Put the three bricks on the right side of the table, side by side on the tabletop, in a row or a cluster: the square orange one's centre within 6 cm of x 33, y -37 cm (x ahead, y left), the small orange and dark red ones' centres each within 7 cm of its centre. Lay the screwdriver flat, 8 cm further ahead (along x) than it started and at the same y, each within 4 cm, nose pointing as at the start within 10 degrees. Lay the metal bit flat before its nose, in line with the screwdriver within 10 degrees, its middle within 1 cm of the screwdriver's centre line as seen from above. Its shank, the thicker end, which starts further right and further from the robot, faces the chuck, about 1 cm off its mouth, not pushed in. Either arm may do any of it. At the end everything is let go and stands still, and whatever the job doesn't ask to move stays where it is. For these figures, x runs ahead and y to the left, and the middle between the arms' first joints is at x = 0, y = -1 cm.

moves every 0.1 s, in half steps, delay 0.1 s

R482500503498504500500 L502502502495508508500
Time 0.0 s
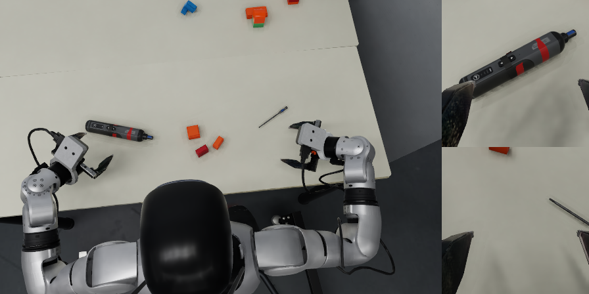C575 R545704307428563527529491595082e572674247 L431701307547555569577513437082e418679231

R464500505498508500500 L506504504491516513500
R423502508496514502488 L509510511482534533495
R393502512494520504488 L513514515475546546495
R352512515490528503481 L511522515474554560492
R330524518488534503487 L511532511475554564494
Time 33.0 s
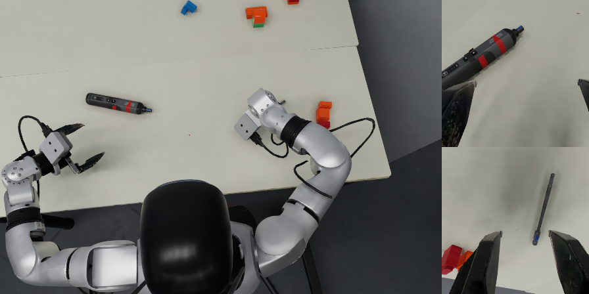C575 R539713328529594519438503578037e555657284 L428700310570543558558513420081e415673241

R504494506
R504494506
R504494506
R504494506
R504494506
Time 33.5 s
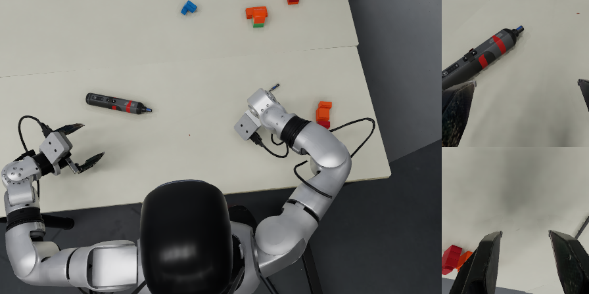C575 R539713328529594519438503578037e555657284 L428700310570543558558513420081e415673241

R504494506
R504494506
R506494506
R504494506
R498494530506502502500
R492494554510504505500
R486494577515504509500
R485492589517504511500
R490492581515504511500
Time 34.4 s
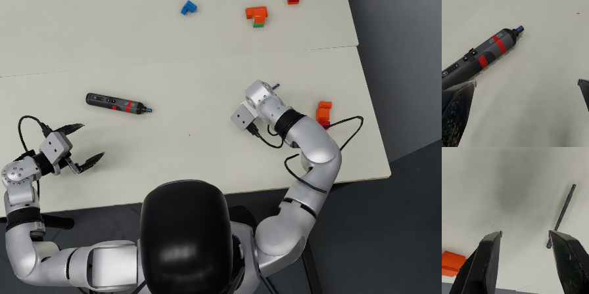C575 R536714337525594524438497578037e550658287 L428700310570543558558513420081e415673241

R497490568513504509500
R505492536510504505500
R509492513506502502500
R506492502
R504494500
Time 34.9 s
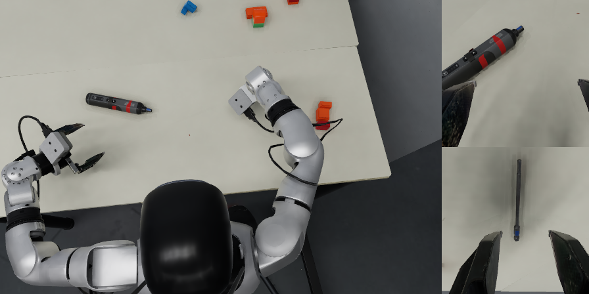C575 R535713346521593530439488578037e543659290 L428700310570543558558513420081e415673241

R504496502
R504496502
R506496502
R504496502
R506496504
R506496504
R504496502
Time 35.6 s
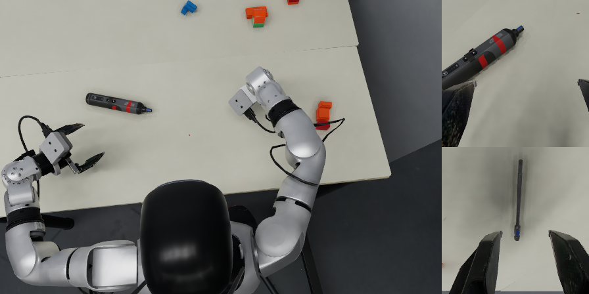C575 R535713346520593530439488578037e544659290 L428700310570543558558513420081e415673241

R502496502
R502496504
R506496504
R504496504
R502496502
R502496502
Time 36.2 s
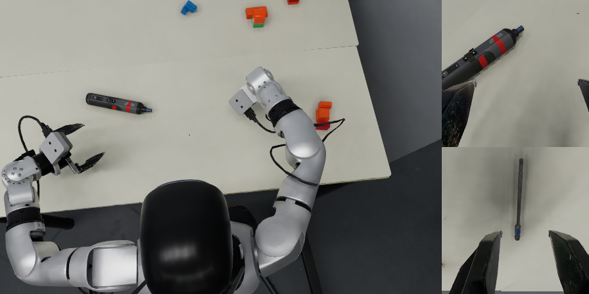C575 R535713346521593530439488578037e544659290 L428700310570543558558513420081e415673241

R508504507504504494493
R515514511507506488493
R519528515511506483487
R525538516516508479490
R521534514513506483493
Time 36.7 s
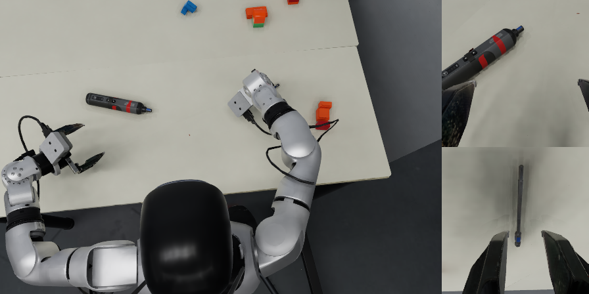C575 R536718347525591533440488579024e542661290 L428700310570543558558513420081e415673241

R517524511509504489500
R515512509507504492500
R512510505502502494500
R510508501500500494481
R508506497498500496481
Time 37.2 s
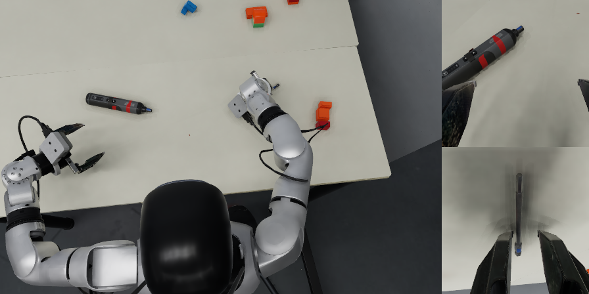C575 R537721349531587537441487580013e539665290 L428700310570543558558513420081e415673241

R504502496498500498495
R506500496
R506484496
R506468498
R504454500
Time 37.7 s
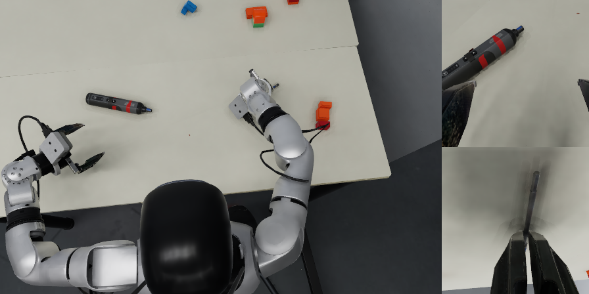C575 R538721348532588536441488580002e540664290 L428700310570543558558513420081e415673241

R500444504
R498458502
R498474500
R502490502
R504496506
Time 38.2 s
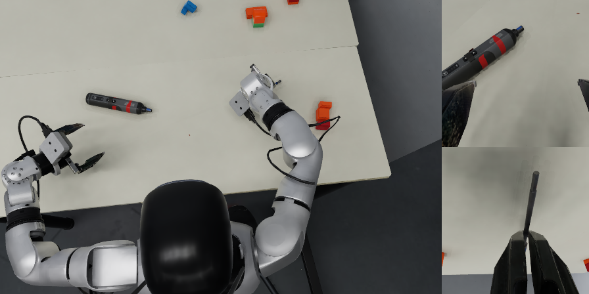C575 R538714347532588536441489580002e543660290 L428700310570543558558513420081e415673241

R504496506
R504496506
R502496504
R504496504
R502496504
R502496504
R502496504
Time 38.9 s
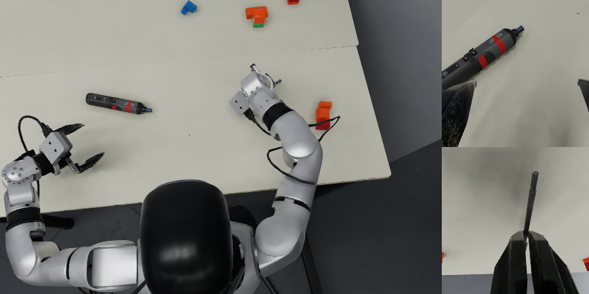C575 R538714348532588536441489580002e543660290 L428700310570543558558513420081e415673241

R502496504
R502496504
R502496502
R502496502
R500496502
R504496502
R496496502500494498499
R490494499500486498499
R472494496498468496499
R456490493496454494499
R435488489497432490499
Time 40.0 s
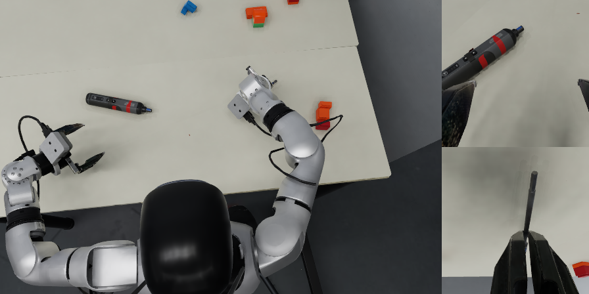C575 R534714347528588538432490573002e544660290 L428700310570543558558513420081e415673241

R421490484495416488499
R411492480495406486499
R405494477495402484499
R406496475499402482499
R406498473499400482499
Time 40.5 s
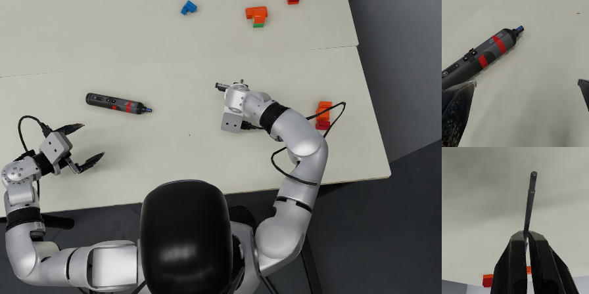C575 R515712342506588546401498516002e543655290 L428700310570543558558513420081e415673241

R406500473501400482499
R410500475503402482499
R413502478507404482499
R415502480511404483499
R419502482513406485499e454496505
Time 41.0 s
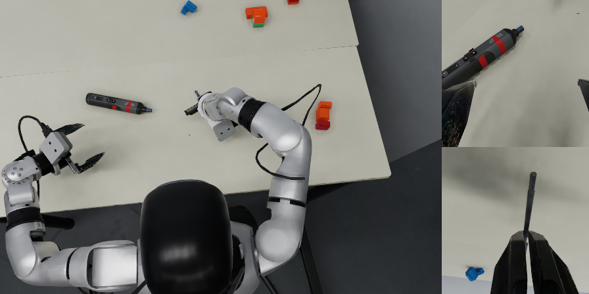C575 R492713335478588541419507442002e534651292 L428700310570543558558513420081e415673241

R423502484515410487499
R434498491515422491499
R442496496515432493499
R460504501514450495499
R472512504512464497499
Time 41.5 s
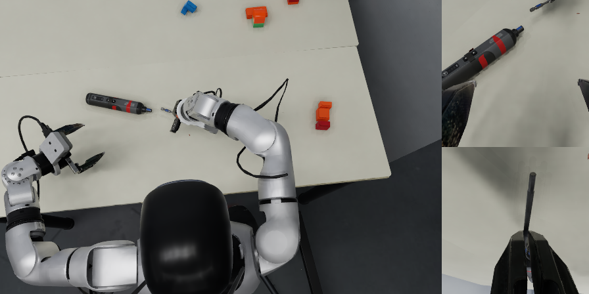C575 R476714329460588527469515406002e524652293 L428700310570543558558513420081e415673241

R485520509508480499499
R495530510506490498499
R501528512506498498499
R503522512e484508497
R503514510e486500497
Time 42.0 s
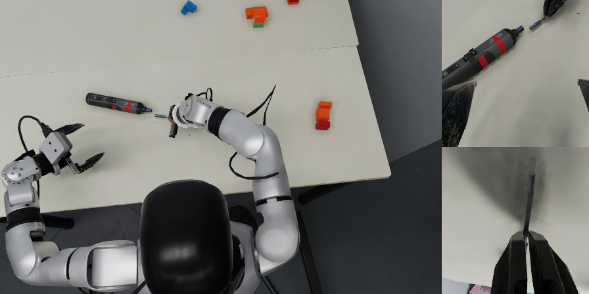C575 R472720328457587524482518403002e520656292 L428700310570543558558513420081e415673241

R505510510
R505502512
R507502509
R508502507
R506502506
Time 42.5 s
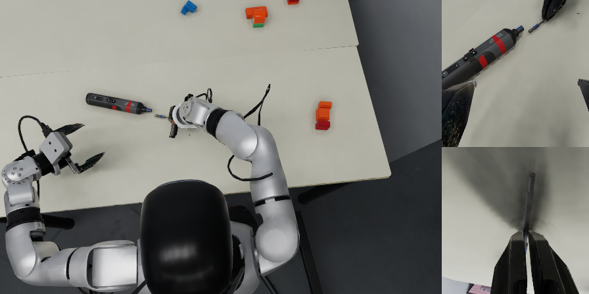C575 R472722329456586525482519403002e519656292 L428700310570543558558513420081e415673241

R508502507
R508502507
R506502506
R508502507
R508502507
R506502504
R506502504
R508502505
R506502504
R509502513
R513502521
R514504523
R513506519
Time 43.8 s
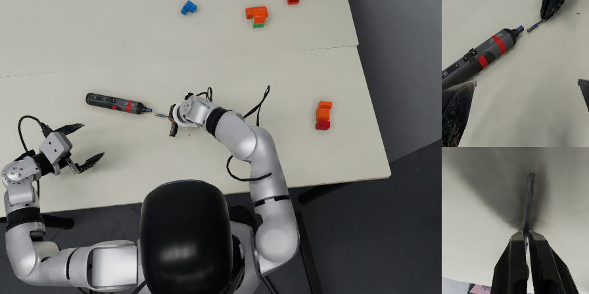C575 R472722330456586524482518403002e518657292 L428700310570543558558513420081e415673241

R511506513502500496514
R509504509502500496511
R512490503502500496506
R510478499
R512458497500504496500
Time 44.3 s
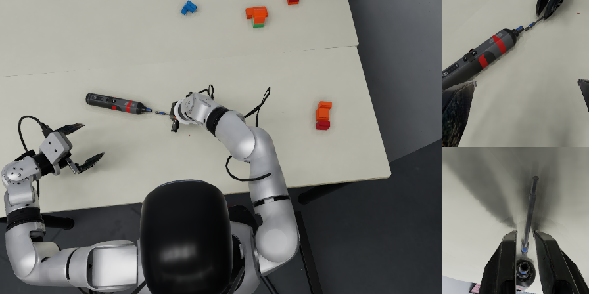C575 R473721331456586525482519403012e518656292 L428700310570543558558513420081e415673241

R512440503500510498500
R526450498496528494505
R535466492491542491505
R551480486485564489510
R561482484481578489508
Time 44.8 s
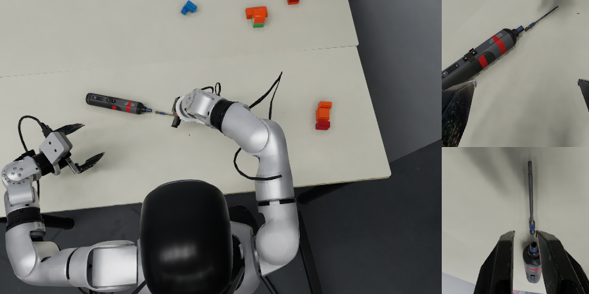C575 R478712330465589530466517408018e522648292 L428700310570543558558513420081e415673241

R566484479477586490511e516478499
R564482477476586492507e518484499
R564482477474588496510
R568484479474588498508
R568484475469596506513
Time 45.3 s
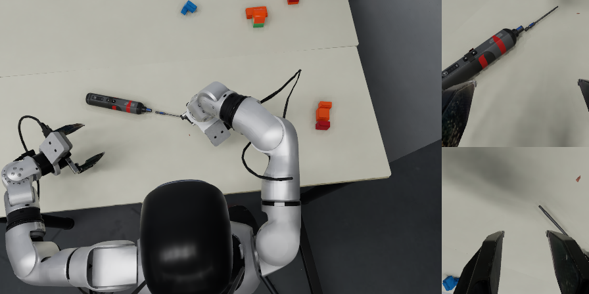C575 R492708327492595529418510444035e528644292 L428700310570543558558513420081e415673241

R574482471469606510510
R562484472475588510509
R550488476479566509505
R523496488490534505500
R502500496496516504500e508510501
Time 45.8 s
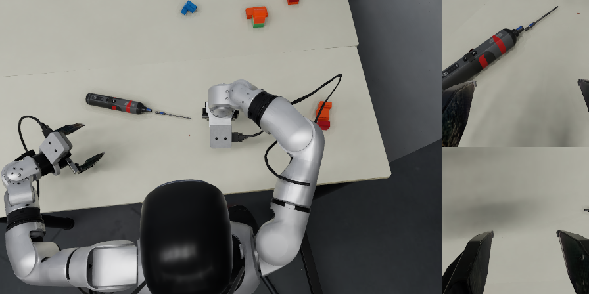C575 R506704322502599514400501502050e538643291 L428700310570543558558513420081e415673241

R494502502e500512502
R494498504
R498494506
R500496506
R500496504
